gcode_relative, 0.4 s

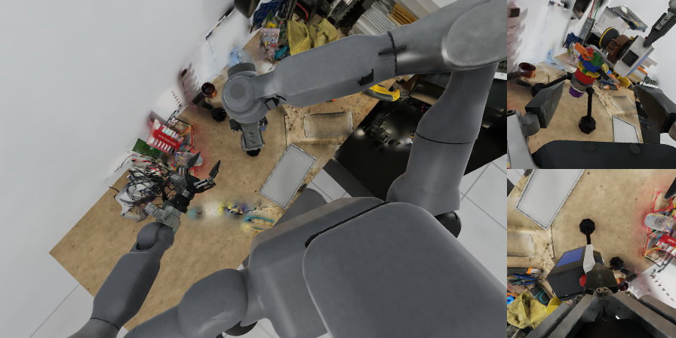R 376 28 315, 7 -1 -100, 18 98 0, 0. L 355 172 249, 59 -79 -13, -68 -59 44, 87. Camera 172 95 1094, 11 -5 -99, -39 -92 0

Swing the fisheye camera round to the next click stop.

T1 G91 G1 X-3.6 Y-32.1 Z0.1
T2 G91 G1 X0.0 Y0.0 Z0.0 A0.0 B0.0 C0.0 S87.8
